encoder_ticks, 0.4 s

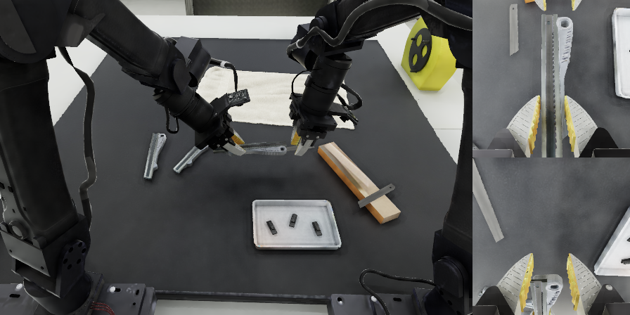R joints 24 112 78 -55 -14 103, 317 -87 75, -7 22 -97, -98 -18 3, 29. L joints -19 104 55 -18 36 52, 308 35 76, 8 -66 -75, -99 -14 2, 22. Camera -185 19 509, 73 3 -69, 4 -100 0
2326,3324,2939,1422,1893,3225,29,1833,3230,2671,1839,2457,2644,22

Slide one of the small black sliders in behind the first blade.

2438,3181,2772,1431,1987,2992,30,1831,3225,2660,1854,2448,2632,0
